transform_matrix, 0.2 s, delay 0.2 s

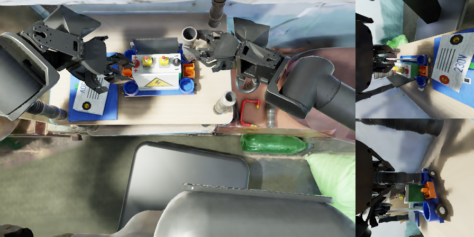R 472 30 149, 40 87 -28, -91 40 -5, 36. L 369 194 175, 6 -62 -79, 100 9 0, 30. Camera 168 55 730, 16 1 -99, 5 -100 0
right matrix: -0.069 -0.913 0.402 0.472 -0.277 0.405 0.871 0.030 -0.958 -0.052 -0.281 0.149; gripper: 0.036
left matrix: -0.070 0.996 0.061 0.369 0.782 0.092 -0.616 0.194 -0.619 0.005 -0.785 0.175; gripper: 0.030

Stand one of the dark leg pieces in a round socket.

right matrix: -0.097 -0.903 0.418 0.484 -0.252 0.428 0.868 0.044 -0.963 -0.021 -0.269 0.148; gripper: 0.025
left matrix: -0.069 0.996 0.061 0.369 0.782 0.092 -0.616 0.194 -0.619 0.005 -0.785 0.175; gripper: 0.031
